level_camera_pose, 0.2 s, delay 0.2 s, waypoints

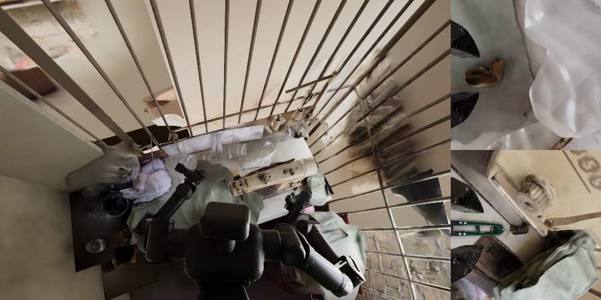R 445 1380 187, 26 85 45, 87 0 -50, 43. L -140 1383 327, 8 97 23, 50 -23 83, 47. Camera 1454, 1 94 35, 100 -1 0
R611845297526585545587500450043 L465846332508597523550477583047

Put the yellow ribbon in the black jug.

R611845297526585545587500450044 L467846333508597523551476583048
